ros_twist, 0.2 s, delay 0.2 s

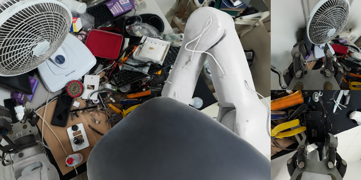R 182 -171 74, 13 -16 -98, -61 -79 5, 61. L 474 210 413, 96 -26 -4, -26 -97 0, 60. Camera 166 -6 1009, 18 -15 -97, -63 -78 0

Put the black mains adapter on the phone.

right_twist: {linear: {x: 0.081, y: 0.027, z: 0.086}, angular: {x: 0.58, y: 0.07, z: 0.28}}
right_gripper: {position: 0.039}
left_twist: {linear: {x: 0.000, y: 0.000, z: 0.000}, angular: {x: 0.00, y: 0.00, z: 0.00}}
left_gripper: {position: 0.062}
